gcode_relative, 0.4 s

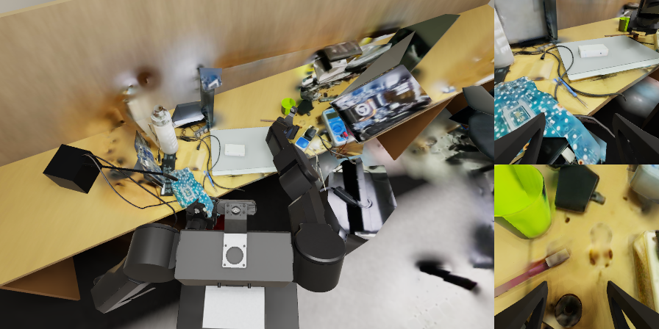R 688 -226 26, 60 -38 -70, -53 -85 0, 60. L 273 129 90, 94 -17 -29, -19 -98 -2, 67. Camera -149 -18 1205, 47 -1 -88, 2 -100 2

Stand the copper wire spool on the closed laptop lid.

T1 G91 G1 X-4.6 Y-4.6 Z-8.7 A0.0 B0.0 C0.1 S60.4
T2 G91 G1 X-48.5 Y24.4 Z5.0 A-0.2 B-1.2 C-2.4 S67.6
